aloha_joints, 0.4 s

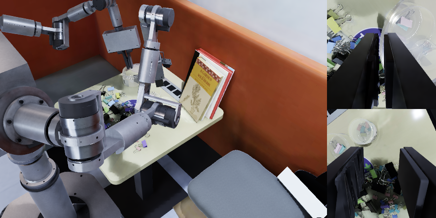R joints 165 -97 -80 -81 4 135 60, 437 -135 259, 22 8 -97, -52 -84 -18, 30. L joints 21 90 -64 -71 -51 104 -111, 472 119 172, 4 -26 -96, 74 -64 20, 4. Camera -107 -822 939, 46 56 -69, 77 -64 -1
[0.372, 1.562, -1.115, -1.244, -0.893, 1.810, -1.939, 0.06, 2.882, -1.693, -1.401, -1.408, 0.076, 2.363, 1.044, 0.41]

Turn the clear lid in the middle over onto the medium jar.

[0.372, 1.562, -1.115, -1.244, -0.893, 1.810, -1.939, 0.00, 2.797, -1.675, -1.506, -1.447, 0.056, 2.148, 1.212, 0.41]
